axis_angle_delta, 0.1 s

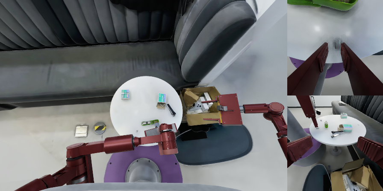R 405 -353 127, 7 88 -47, 100 -8 1, 92. L 283 -87 31, 0 0 -100, 24 -97 0, 24. Base. Head 0 69. Camera 225 0 824, 36 0 -93, 1 -100 0

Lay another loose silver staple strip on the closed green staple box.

right position: 0.0 0.0 0.0; rotation: -0.11 -0.99 -0.10 0.1
left position: -0.1 0.1 -0.2; rotation: 0.78 0.60 0.18 0.2; gripper: 2.4
base: 0.0 0.0 0.0
